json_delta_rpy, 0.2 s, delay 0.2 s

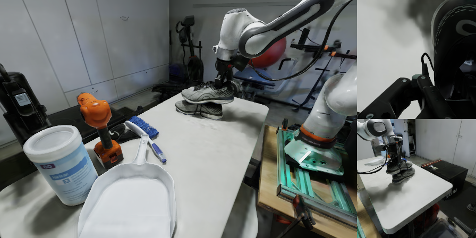R 469 -25 163, 7 -20 -98, 3 98 -20, 35. Camera 299 748 451, 39 -74 -55, -87 -49 3

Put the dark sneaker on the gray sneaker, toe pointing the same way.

{"arm": {"position": {"x": -0.9, "y": 2.9, "z": 12.7}}}
